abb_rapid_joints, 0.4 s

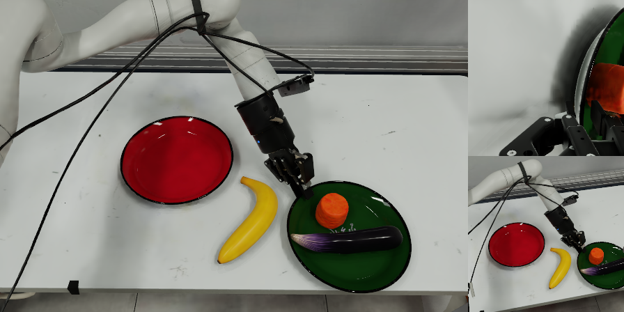R joints 15 62 174 -68 -39 -73 14, 522 -127 33, -22 -68 -70, -22 -67 71, 25. Camera 102 -203 657, 54 31 -78, 50 -86 0
MoveAbsJ [15.4,61.7,173.7,-67.8,-39.4,-72.8,14.4], vmax, fine, tool0;
g_MoveTo 24.9;

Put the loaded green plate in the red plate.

MoveAbsJ [15.0,62.1,173.6,-68.0,-39.5,-72.3,14.1], vmax, fine, tool0;
g_MoveTo 0.0;
